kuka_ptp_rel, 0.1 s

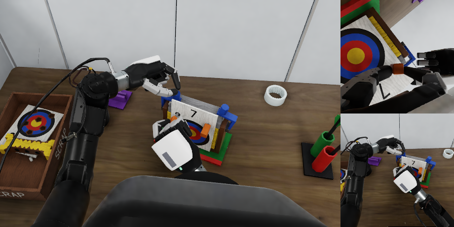R joints -15 -1 34 1 -137 8 -17, 478 33 144, 96 5 -26, 12 78 61, 16, tips -5 125 180, -4 159 176, -14 122 115, -33 124 111, -52 128 109. L joints -41 7 8 27 22 12 -57, 553 21 194, -34 -86 -38, 93 -37 0, 4, tips 9 133 173, 7 154 171, 17 123 114, 36 124 110, 55 128 108. Camera -3 21 815, 61 2 -79, 4 -100 0

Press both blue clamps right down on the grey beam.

R: PTP_REL {A1 -0.20, A2 0.01, A3 -0.20, A4 0.29, A5 0.07, A6 -0.04, A7 -0.20}
R: GRIP(0.0)
L: GRIP(2.3)
